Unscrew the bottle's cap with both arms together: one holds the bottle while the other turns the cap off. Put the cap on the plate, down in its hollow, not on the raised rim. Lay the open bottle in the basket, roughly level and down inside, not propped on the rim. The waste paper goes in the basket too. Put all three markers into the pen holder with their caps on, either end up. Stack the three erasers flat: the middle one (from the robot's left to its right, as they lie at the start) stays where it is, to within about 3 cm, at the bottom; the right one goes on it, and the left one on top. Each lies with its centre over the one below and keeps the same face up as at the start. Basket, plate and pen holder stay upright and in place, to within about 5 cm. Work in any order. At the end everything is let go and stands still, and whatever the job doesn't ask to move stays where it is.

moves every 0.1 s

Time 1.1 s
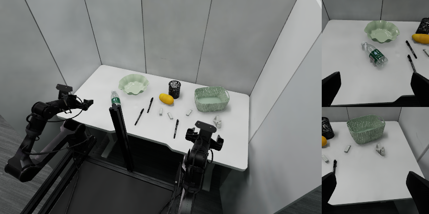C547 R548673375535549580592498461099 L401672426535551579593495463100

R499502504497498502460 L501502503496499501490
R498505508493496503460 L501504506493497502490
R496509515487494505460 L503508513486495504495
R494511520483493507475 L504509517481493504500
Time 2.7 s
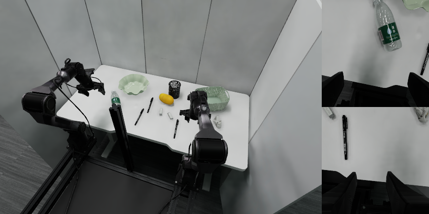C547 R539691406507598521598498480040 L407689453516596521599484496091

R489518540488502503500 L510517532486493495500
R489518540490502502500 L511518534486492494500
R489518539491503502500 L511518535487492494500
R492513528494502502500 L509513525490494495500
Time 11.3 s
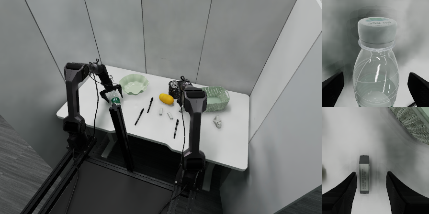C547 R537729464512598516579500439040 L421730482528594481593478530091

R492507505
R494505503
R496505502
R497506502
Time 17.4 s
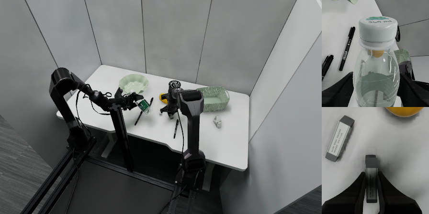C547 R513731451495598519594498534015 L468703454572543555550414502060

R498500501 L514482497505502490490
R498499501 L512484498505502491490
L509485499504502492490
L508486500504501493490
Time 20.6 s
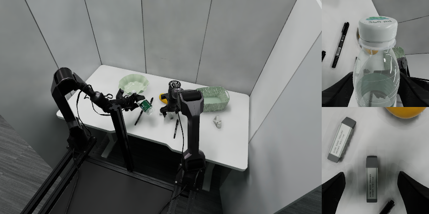C547 R512731451494598519594499534081 L470702452574539554546411501060

R500500500500500500521 L505486502504501495490
R500500500500500500506 L505486503504501495490
L505486503504500495490
L505486503504500495490
L505486503504500495490
R501489499 L505486502504501495490
R501476498 L505486503504500495490
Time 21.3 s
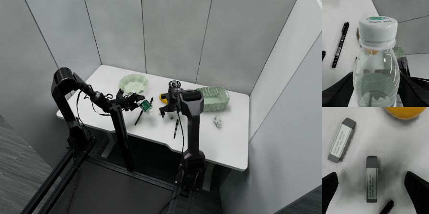C547 R512730451494598519594499534094 L470702452574539554546411501060

R507457490500499501500 L505486503504500495490
R513442482 L505486503504500495490
R501449474500491504500 L505486503504501495490
R489462469501485507500 L505486502504501495490
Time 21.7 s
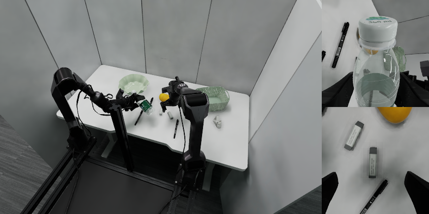C547 R513713447490597521592501539094 L470702452574539554546411501060

R476479469502479509500 L505486503504500495490
R470489469502478510500 L505486503504500495490
R466493472503477510500 L505486503504500495490
R464494475505477510500 L505486503504500495490
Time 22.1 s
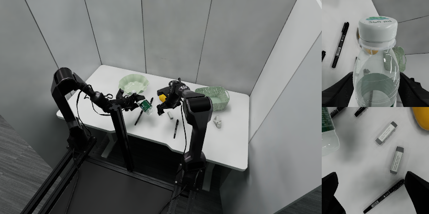C547 R503709438474594520579509561094 L471702452574539554546411501060

R460492483506480509500 L505486503504500495490
R458491491507482508500 L505487502503500495490
R468492496505487505500 L505488502503501495490
R474493505503493503500 L505488502503501496490
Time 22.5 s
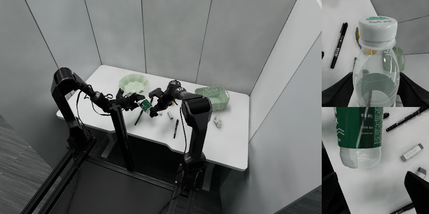C547 R491706435462591519565511575094 L471701453575538554546411500060

R477493512501497501500 L504489502503500496490
R479495514 L504489502503500496490
R486498508 L504489502503500496490
R490500505 L504489502503500496490
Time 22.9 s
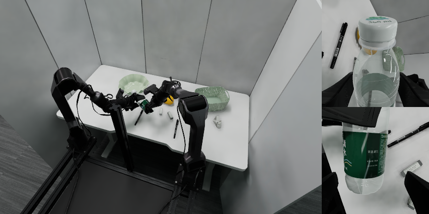C547 R484704440461590521563510577094 L471701453575538554546411500060

R492500504 L504489502503500496490
R492500505 L504489502503500496490
R494500504 L504489502503500496490
R495500503 L504489502503500496490
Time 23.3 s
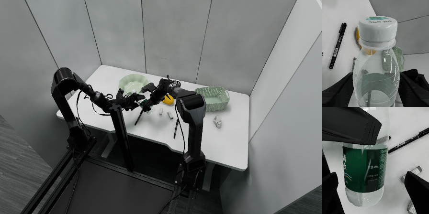C547 R481704443461590521564510577094 L471701453575537554545411499060

R496500502 L504490502502500496490
R495501502 L503493501
R495501502 L502495501
R497501500 L502496501
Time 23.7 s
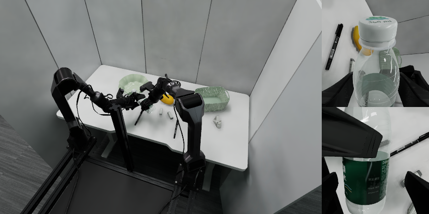C547 R479703445461590521564510577094 L471700453576535555543410498060

R500501498 L502497501
R501502497 L502497501
R502502497 L502497501
R502502497 L502497501
R502502497 L501497501
R502502497 L501497501
R502502497 L501497501
R502502497 L501497501
R502501498 L501498501
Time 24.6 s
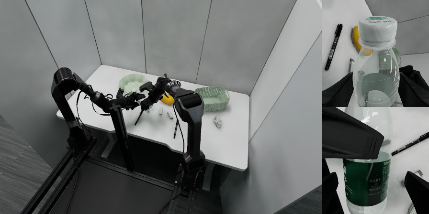C547 R479703444461590520564510577094 L471699453576535555543410498060

L501497501
L501497501
L501498501
L501498501
L501497501
L501497501
L501498501
L501498501
L501498501
L501497501
L501498501
L501498501
L501498501
L501498501
L501498501
L501498501
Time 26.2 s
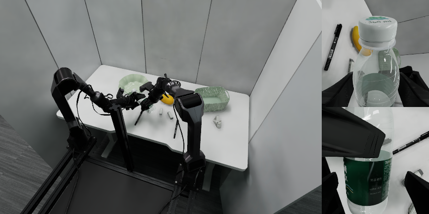C547 R479704444462590519563511577094 L472699453576535555543410498060

R497502498501500501460
R495503497500500501460
R495504497500501501465
R497503499501501500484
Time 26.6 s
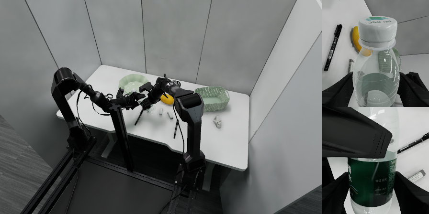C547 R478704443461590519563511577060 L472699453576535555543410498060

R499502500501501500485
R498502500501501501485
R498502500
R499502500
R499502500
R499502500
R499502500
R499502500
R499502500
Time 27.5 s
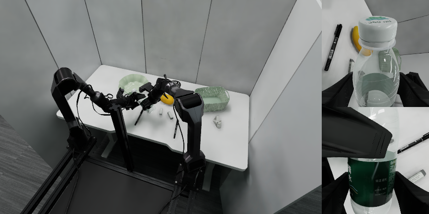C547 R478704443461590519564511576060 L472699453576535555543410497060

R499501500
hold
hold
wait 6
L500499500500500499525
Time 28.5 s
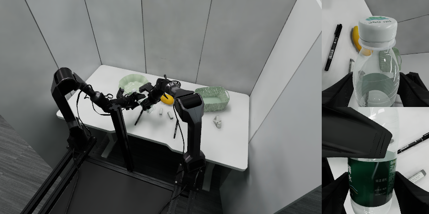C547 R478704443461590520564511576060 L472699453576535555543410498063

L500499500500500499525
L500500499501501501517
R499498500 L498505498503502505500
R499498500 L498506498504502506500
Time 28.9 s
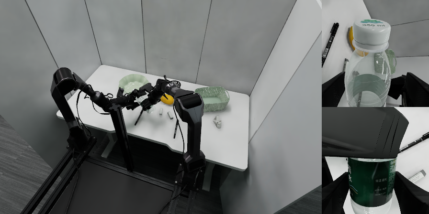C547 R478705443461590520564511576060 L472697454577532556538407502084

R499498500 L498507498504502506500
R499498500 L498507498504503506500
L491503492504503506500
L483500487503502506500
L480495475504507507500
R503502499 L480490465506512507500
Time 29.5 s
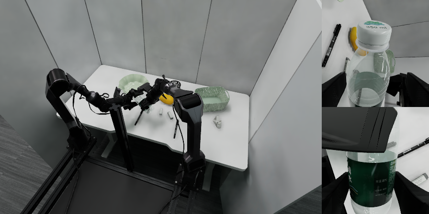C547 R476704443460590520562511577060 L468695452576532556537407503084

R506503501 L487494469506512506500
R507502502503500497490 L499495469508516507500
R507501502506499495490 L507499468509519510500
R509497503513497493490 L509504466509521513500
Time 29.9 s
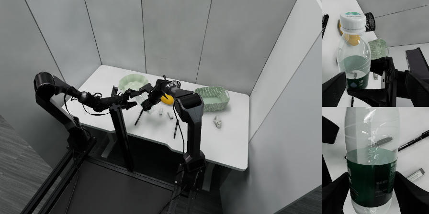C547 R479705443464591522564507577060 L467688443584529546536407494084

R510494504518495491490 L512501465511522513500
R510494504521492490490 L509501475531524519500
R510494504522491489490 L506502485550526524500
R511496503522489489490 L503502493564526527500
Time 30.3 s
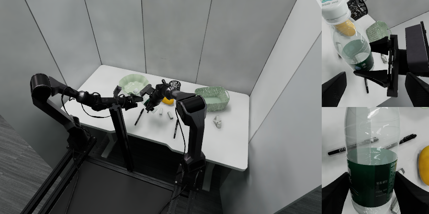C547 R484705445472588538558484580060 L470687436588532535545421459083

R511496503522489489490 L502501497568526528500
R512491505523488490490 L497510499568524530500
R512486507525487491490 L495515499567522531500
R512483508525486493490 L494519500567521532500
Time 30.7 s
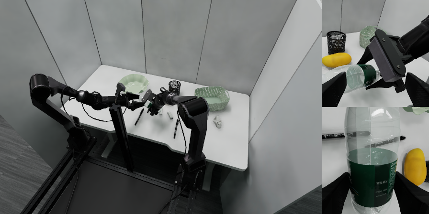C547 R488707445476582552545462581060 L473682434591527532537484408084

R513482509525486494490 L492521501566520533500
R515482508525485494490 L490525504565518534500
R520484507524484493490 L487529507565516535500
R521484506524483494490 L487531506565516536500
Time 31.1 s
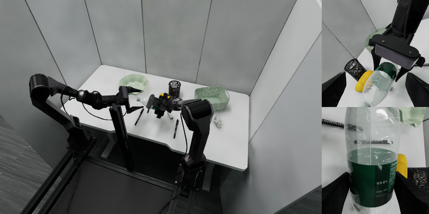C547 R494706445474573563530444577060 L473680435591525533517549415084

R517479510525483498490 L489530502565518536500
R516475512525483502490 L490529500564519536500
R517475511524481504490 L490529499564519536500
R517476509521480506490 L491529499564519536500
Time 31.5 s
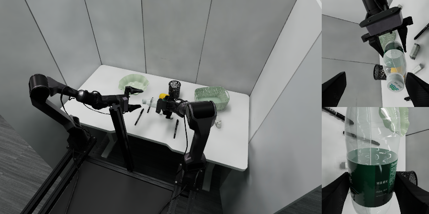C547 R503704448461557572513426566060 L473681435590525534481596478084

R516478507519478508490 L491528499565520536500
R508483503512484507490 L497531502543513528500
R500485501508491506490 L503532504522507520500
R495485502505496505490 L507534505507502514500
